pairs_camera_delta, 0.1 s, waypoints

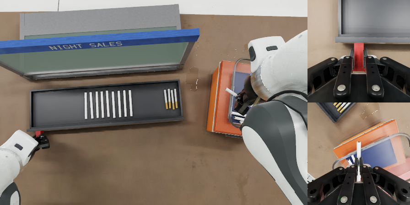R 238 -14 638, 0 17 99, 57 -81 14, 7. L -399 122 816, -4 -19 98, 100 -8 3, 18. Camera 877, 2 -15 -99

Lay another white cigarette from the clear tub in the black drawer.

R: position x=-71 y=-22 z=-1 rotation rx=+1.0 ry=-0.4 rz=+4.0 grip=-7 | L: position x=+0 y=+0 z=+1 rotation rx=+0.3 ry=-0.2 rz=+0.7 grip=-18
